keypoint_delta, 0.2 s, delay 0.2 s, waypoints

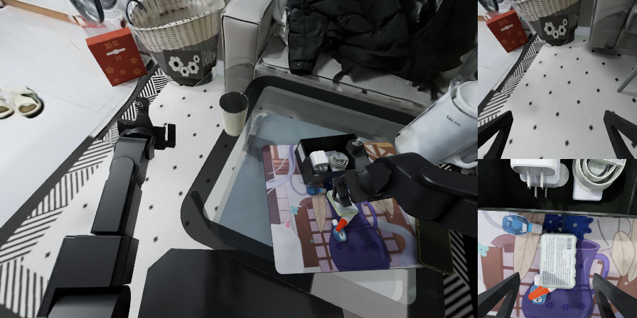R 290 505 188, -1 99 10, 98 -1 19, 78. L -247 509 400, -9 54 84, 99 15 1, 99. Base. Camera 581, 1 87 49, 100 -2 0

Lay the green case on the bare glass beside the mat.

R500503497494500502503500503 B500500500
